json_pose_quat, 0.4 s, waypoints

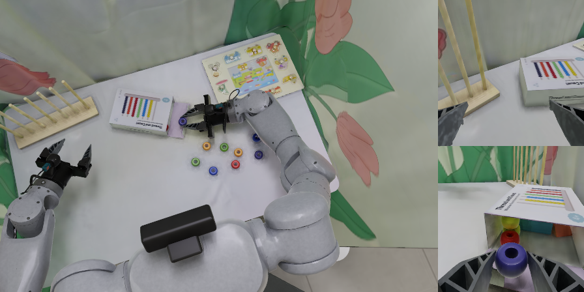R 426 -61 44, 20 94 -26, 98 -21 0, 27. L 415 257 147, 77 -45 -46, -50 -87 0, 78. Camera 25 -47 1195, 24 -8 -97, -31 -95 0
{"right": {"position": [0.426, -0.061, 0.044], "rotation": [0.382, -0.619, -0.498, -0.472], "gripper": 0.027}, "left": {"position": [0.415, 0.257, 0.147], "rotation": [0.136, 0.826, -0.221, 0.500], "gripper": 0.078}}

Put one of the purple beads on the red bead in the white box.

{"right": {"position": [0.433, -0.026, 0.043], "rotation": [0.380, -0.619, -0.500, -0.471], "gripper": 0.016}, "left": {"position": [0.414, 0.257, 0.146], "rotation": [0.136, 0.827, -0.222, 0.499]}}
